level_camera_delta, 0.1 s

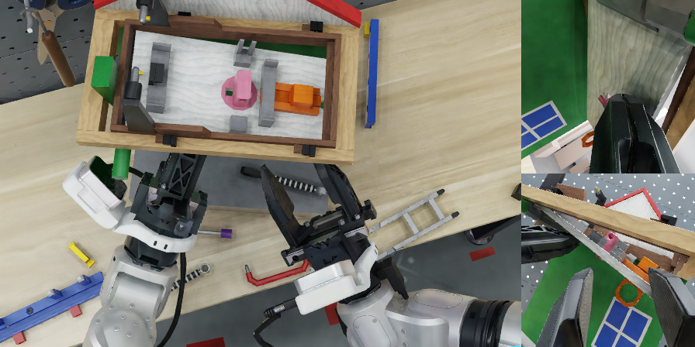R 26 580 164, -49 -48 73, 85 -44 28, 41. L -51 570 200, 37 -49 79, 5 -84 -54, 0. Camera 791, 0 96 26, 100 0 0

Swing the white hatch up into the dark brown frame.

R507499513486506518502 L498491499504500499500
